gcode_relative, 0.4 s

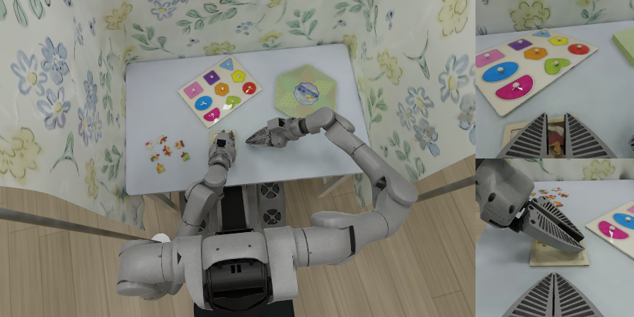R 433 -91 39, 6 78 -62, 100 -8 -1, 0. L 481 -6 29, 77 -17 -62, -23 -97 -1, 22. Camera -11 -11 1272, 29 -2 -96, -10 -99 -1

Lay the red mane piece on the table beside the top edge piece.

T2 G91 G1 X0.2 Y0.2 Z0.0 A0.0 B0.0 C0.0 S18.1
